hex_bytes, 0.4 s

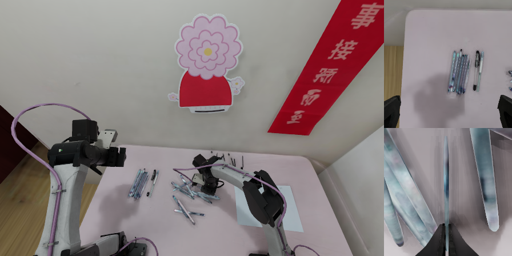R 118 878 323, 9 99 -6, 40 3 92, 2. L -295 585 343, 1 88 48, 100 1 -4, 90. Camera 896, 2 76 65, 100 -3 0

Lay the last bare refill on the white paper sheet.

6DD8005CA80380288BFE5800800800800800800000
